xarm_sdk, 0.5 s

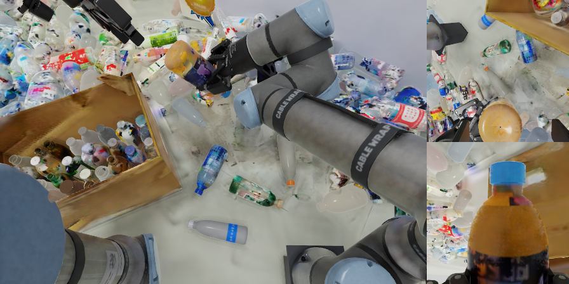R 493 21 424, 5 75 -66, -100 7 0, 64. L 484 159 557, -20 -55 -81, 61 58 -55, 87. Camera 87 -17 961, 38 1 -93, 1 -100 0
right.set_servo_cartesian([493.5, 21.1, 423.5, 179.8, 49.0, -94.0])
right.set_gripper_position(621)
left.set_servo_cartesian([483.6, 159.0, 556.8, -145.8, 12.7, 142.0])
left.set_gripper_position(845)

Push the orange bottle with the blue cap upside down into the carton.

right.set_servo_cartesian([493.9, 24.5, 431.5, 179.6, 49.9, -95.2])
right.set_gripper_position(233)
left.set_servo_cartesian([501.0, 115.4, 548.0, -141.8, 13.6, 158.4])
